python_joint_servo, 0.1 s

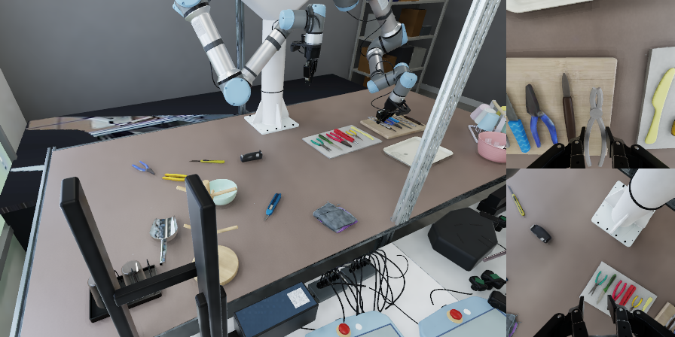R joints 27 -26 114 -139 108 -144, 329 5 357, 0 0 -100, -57 82 1, 43. L joints -52 -95 -99 -88 -136 -31, 387 527 61, -34 3 -94, -8 -100 0, 35. Camera 1445 -870 789, -74 38 -56, 45 89 0
right.servo_j([0.470, -0.451, 1.993, -2.420, 1.877, -2.516])
right.gripper.move(0.043)
left.servo_j([-0.909, -1.650, -1.731, -1.537, -2.377, -0.537])
left.gripper.move(0.035)

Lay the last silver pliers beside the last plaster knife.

right.servo_j([0.471, -0.461, 1.993, -2.410, 1.878, -2.498])
right.gripper.move(0.042)
left.servo_j([-0.910, -1.649, -1.731, -1.535, -2.378, -0.537])
left.gripper.move(0.000)
